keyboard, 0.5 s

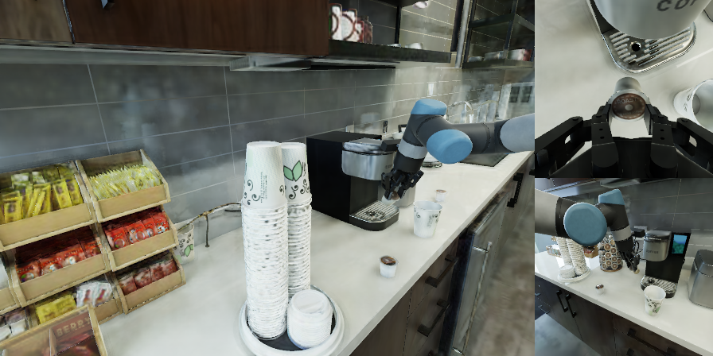R 392 336 801, -9 95 31, 97 1 23, 36. Camera 516, -2 31 95, 100 6 0

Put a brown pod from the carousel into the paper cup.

> d83 r2 w9 k8 e6 l1 x10
